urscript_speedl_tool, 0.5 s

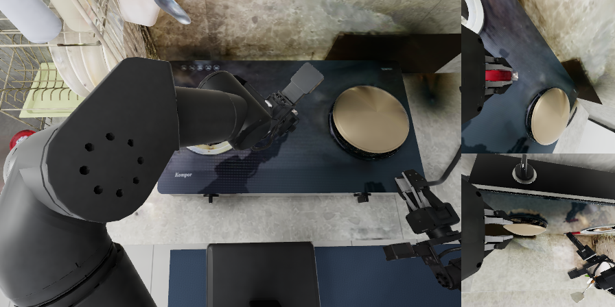R 423 592 107, -21 23 95, -5 -97 22, 27. L 153 614 281, 43 81 39, 66 1 -75, 25. Camera 826, 0 96 28, 100 0 0

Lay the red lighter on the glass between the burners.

speedl(in_tool([0.000, 0.000, 0.000, 0.00, 0.00, 0.00]), a=5) # right
rq_move(193) # right
speedl(in_tool([-0.019, -0.002, 0.054, -0.01, 0.01, 0.02]), a=5) # left
rq_move(255) # left
